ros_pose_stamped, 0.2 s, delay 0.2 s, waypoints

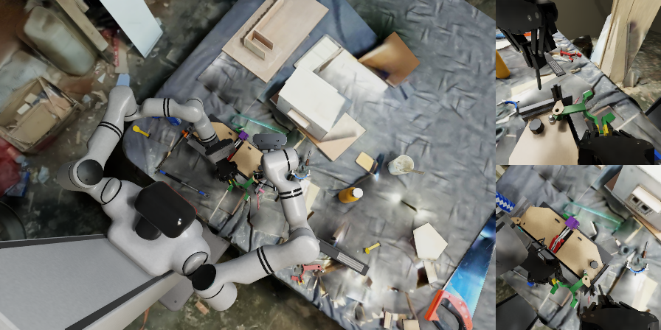R 338 -154 201, -4 6 -100, 66 -75 -7, 10. L 265 -54 97, -27 -66 -70, -93 38 0, 21. Camera 179 -200 1321, 14 11 -98, 63 -78 0
right_pose: {position: {x: 0.3380, y: -0.1540, z: 0.2015}, orientation: {x: -0.935, y: -0.353, z: 0.006, w: 0.035}}
right_gripper: {position: 0.0099}
left_pose: {position: {x: 0.2647, y: -0.0539, z: 0.0967}, orientation: {x: 0.514, y: -0.767, z: 0.214, w: 0.319}}
left_gripper: {position: 0.0210}

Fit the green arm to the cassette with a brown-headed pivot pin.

right_pose: {position: {x: 0.3329, y: -0.1287, z: 0.1871}, orientation: {x: -0.922, y: -0.378, z: 0.080, w: -0.015}}
right_gripper: {position: 0.0000}
left_pose: {position: {x: 0.2647, y: -0.0541, z: 0.0970}, orientation: {x: 0.519, y: -0.764, z: 0.214, w: 0.317}}
left_gripper: {position: 0.0000}
